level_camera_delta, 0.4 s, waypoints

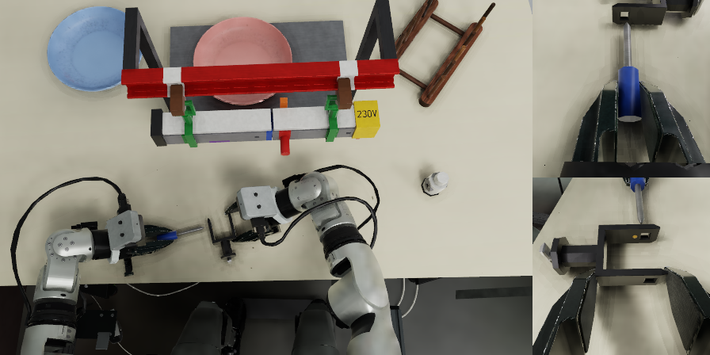R -57 816 151, -83 50 -25, -26 5 96, 47. L -177 819 131, 85 49 18, 25 -7 -97, 14. Camera 830, 0 96 28, 100 0 0

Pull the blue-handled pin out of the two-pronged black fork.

R500500499501500499456 L499499501500500500532
